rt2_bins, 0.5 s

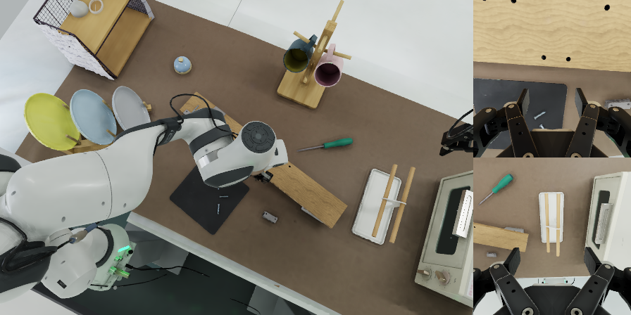R 565 -369 381, -5 -5 -100, 0 -100 5, 88. L 409 54 94, -1 1 -100, -18 -98 -1, 63. Camera 228 16 979, 23 10 -97, 41 -91 0

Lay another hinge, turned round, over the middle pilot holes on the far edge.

0 128 128 128 128 128 128 0 94 82 118 129 129 132 73
